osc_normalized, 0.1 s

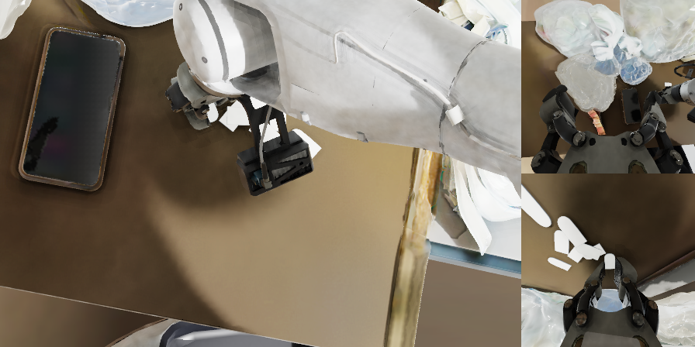R 397 106 12, 0 0 -100, -41 91 0, 16. L 455 342 250, 77 -22 -59, -27 -96 1, 120. Camera 157 214 880, 18 -18 -97, -3 -98 18

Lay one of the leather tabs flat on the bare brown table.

[-0.009, -0.002, 0.033, 0.000, 0.004, 0.000, 0.78, 0.000, 0.000, 0.000, 0.000, 0.000, 0.000, -1.00]
